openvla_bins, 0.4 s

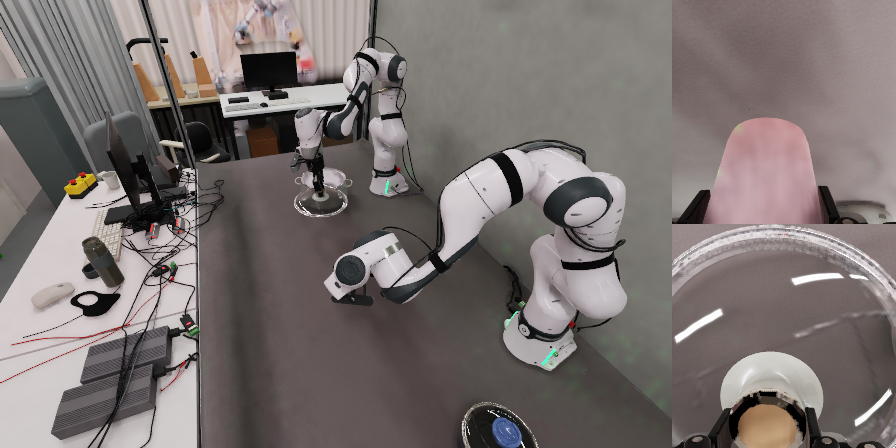R -64 -142 1379, 16 79 60, 7 -61 79, 49. L 70 158 1051, 10 15 98, -99 -6 11, 71. Camera 950, 0 -79 -61

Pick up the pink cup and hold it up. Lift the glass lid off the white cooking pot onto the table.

127 187 159 128 129 128 25 105 78 177 128 128 129 90
